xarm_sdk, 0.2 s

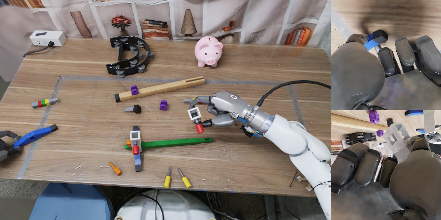R 484 -87 160, -4 75 -66, -87 -35 -35, 31, tips -38 -145 234, -37 -186 234, -9 -140 134, 11 -142 126, 27 -153 114. L 430 553 13, 29 -40 -87, 81 58 0, 18, tips -37 155 225, -38 181 226, -13 148 138, 9 151 137, 24 157 119. Camera 111 -3 786, 53 2 -85, 3 -100 0
right.set_servo_cartesian([484.5, -87.0, 159.5, -152.1, 41.8, -48.8])
right.set_gripper_position(271)
right.move_thumb(-37.6, -145.0, 233.7)
right.move_index(-37.2, -185.7, 234.3)
right.move_middle(-8.6, -139.9, 134.0)
right.move_ring(11.1, -142.1, 126.2)
right.move_little(27.2, -152.7, 113.8)
left.set_servo_cartesian([430.2, 552.5, 13.4, 179.9, 29.9, 125.7])
left.set_gripper_position(166)
left.move_thumb(-37.1, 154.5, 225.3)
left.move_index(-37.6, 181.3, 226.1)
left.move_middle(-13.0, 148.4, 138.3)
left.move_ring(9.0, 150.8, 137.3)
left.move_little(24.0, 157.3, 119.4)

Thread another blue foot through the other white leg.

right.set_servo_cartesian([484.6, -87.2, 159.3, -152.2, 41.8, -48.9])
right.set_gripper_position(0)
right.move_thumb(-37.6, -144.9, 233.8)
right.move_index(-37.2, -185.8, 234.3)
right.move_little(27.1, -152.8, 113.8)
left.set_servo_cartesian([429.6, 552.5, 30.2, 179.9, 29.9, 125.7])
left.set_gripper_position(0)
left.move_thumb(-37.2, 154.5, 225.3)
